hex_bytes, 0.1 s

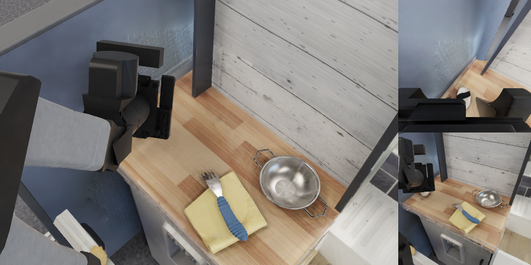R -94 564 428, 15 57 81, 98 0 -18, 64. Camera 598, 0 82 57, 100 0 0

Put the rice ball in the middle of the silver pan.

7F27FE82C8007EB8011F2
